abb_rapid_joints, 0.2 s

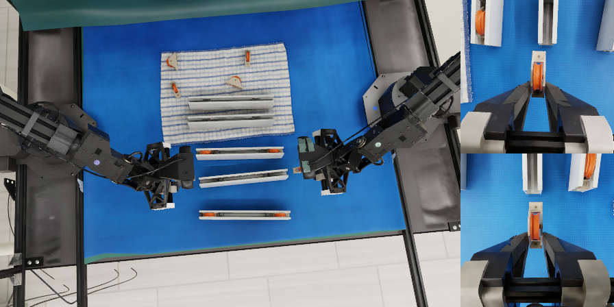R joints 37 -7 47 -25 34 55, -148 -184 69, 1 39 -92, 100 0 1, 13. L joints -31 -4 42 21 33 -47, -143 150 75, 0 -40 -92, -100 0 0, 13. Camera -284 25 959, 21 -1 -98, -10 -100 -1
T_ROB_R: MoveAbsJ [37.2,-6.7,46.9,-24.9,34.1,55.3], vmax, fine, tool0;
T_ROB_R: g_MoveTo 13.2;
T_ROB_L: MoveAbsJ [-30.9,-3.5,42.2,21.5,32.8,-47.1], vmax, fine, tool0;
T_ROB_L: g_MoveTo 13.1;

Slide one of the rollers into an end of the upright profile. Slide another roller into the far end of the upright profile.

T_ROB_R: MoveAbsJ [36.9,-6.6,46.2,-25.7,33.5,56.3], vmax, fine, tool0;
T_ROB_R: g_MoveTo 0.0;
T_ROB_L: MoveAbsJ [-32.9,-2.4,42.1,23.2,32.4,-49.4], vmax, fine, tool0;
T_ROB_L: g_MoveTo 0.0;
